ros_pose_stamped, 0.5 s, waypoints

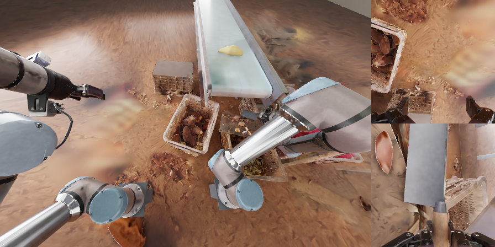R 528 -711 59, 62 -27 -73, 71 -21 68, 26. L 371 337 473, 48 -3 -88, 3 100 -1, 87. Camera 47 -1 812, 49 -6 -87, -6 -100 3
right_pose: {position: {x: 0.5279, y: -0.7105, z: 0.0586}, orientation: {x: 0.754, y: 0.546, z: 0.187, w: 0.313}}
right_gripper: {position: 0.0256}
left_pose: {position: {x: 0.3711, y: 0.3369, z: 0.4731}, orientation: {x: 0.015, y: 0.969, z: -0.010, w: 0.247}}
left_gripper: {position: 0.0872}

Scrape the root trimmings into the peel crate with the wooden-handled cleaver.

right_pose: {position: {x: 0.5070, y: -0.7017, z: 0.0477}, orientation: {x: 0.755, y: 0.546, z: 0.186, w: 0.313}}
right_gripper: {position: 0.0000}
